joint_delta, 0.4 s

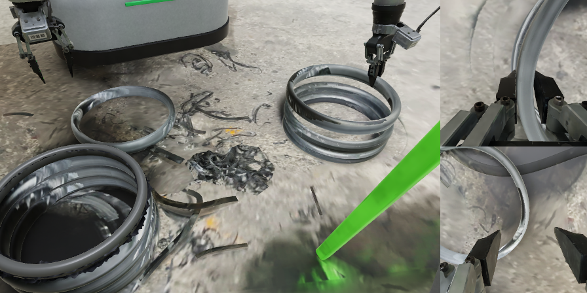R joints -19 19 -64 116 116 -26 48, 254 -286 168, 5 1 -100, 6 -100 0, 55. L joints 5 -33 70 -67 -116 31 -21, 481 439 103, 21 2 -98, 20 -98 2, 16. Camera 946 -231 530, -65 32 -68, 43 90 2

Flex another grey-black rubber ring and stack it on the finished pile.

R500500500500500500500501 L506474520532498482508484
